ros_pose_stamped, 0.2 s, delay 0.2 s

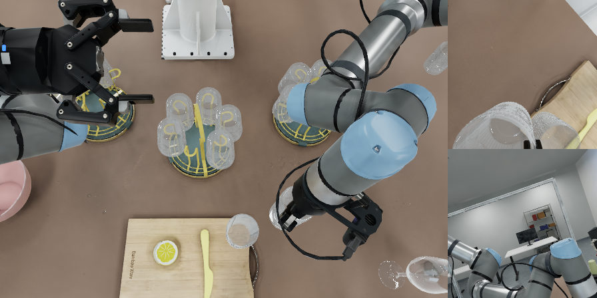R 594 -65 539, 1 100 0, 94 -1 -33, 87. L 725 167 212, 9 -12 -99, 69 -71 15, 7. Camera 834 -16 815, -40 9 -91, 7 100 7
right_pose: {position: {x: 0.5943, y: -0.0655, z: 0.5393}, orientation: {x: -0.579, y: -0.406, z: -0.413, w: 0.574}}
right_gripper: {position: 0.0874}
left_pose: {position: {x: 0.7249, y: 0.1667, z: 0.2124}, orientation: {x: 0.925, y: 0.373, z: 0.017, w: 0.074}}
left_gripper: {position: 0.0075}

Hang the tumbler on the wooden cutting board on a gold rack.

right_pose: {position: {x: 0.5943, y: -0.0655, z: 0.5392}, orientation: {x: -0.579, y: -0.406, z: -0.413, w: 0.575}}
left_pose: {position: {x: 0.7281, y: 0.1576, z: 0.2374}, orientation: {x: 0.933, y: 0.345, z: 0.026, w: 0.097}}
left_gripper: {position: 0.0000}
